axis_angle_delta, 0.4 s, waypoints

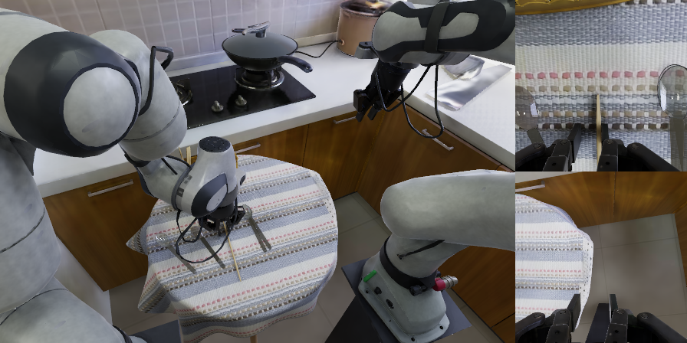R 349 -398 304, 15 8 -99, 1 -100 -8, 35. L 291 46 16, 0 2 -100, 0 -100 -2, 25. Camera -197 92 791, 65 -21 -73, -30 -95 0

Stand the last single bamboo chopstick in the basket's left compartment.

right position: 0.0 0.0 0.0; rotation: 0.46 0.12 0.88 0.1; gripper: 3.5
left position: 0.6 -0.8 -0.4; rotation: -0.60 -0.61 0.51 1.2; gripper: 2.6
